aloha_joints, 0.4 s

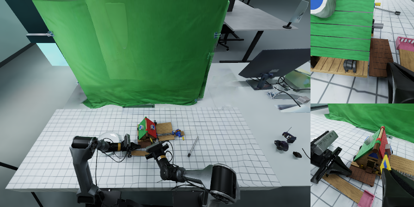R joints 68 92 -35 61 -50 -44, 268 -11 141, 83 37 -41, 45 -88 12, 3. L joints -2 119 -37 82 -63 -15, 295 94 22, 20 -88 -42, -97 -23 0, 0. Camera -58 -43 899, 65 2 -76, 2 -100 -1
[-0.030, 2.070, -0.645, 1.436, -1.107, -0.265, 0.00, 1.189, 1.605, -0.603, 1.059, -0.879, -0.775, 0.03]

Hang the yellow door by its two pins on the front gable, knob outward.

[-0.030, 2.071, -0.645, 1.436, -1.108, -0.264, 0.00, 1.188, 1.791, -0.671, 1.104, -0.899, -0.596, 0.00]
